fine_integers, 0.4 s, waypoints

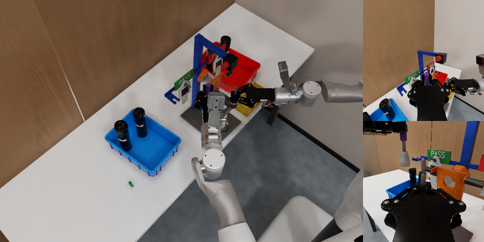R 526 -37 243, 73 69 0, 69 -73 0, 8. L 563 62 342, 69 -72 1, -72 -69 0, 15. Camera 168 610 1183, 37 -40 -84, -73 -68 0
52624,-3738,24261,-17806,-7130,-17802,769,56314,6212,34211,17348,-7427,17496,1486

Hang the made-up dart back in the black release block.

54527,-3674,27368,-17755,-7155,-17803,0,60769,10995,30124,17456,-7399,17490,0
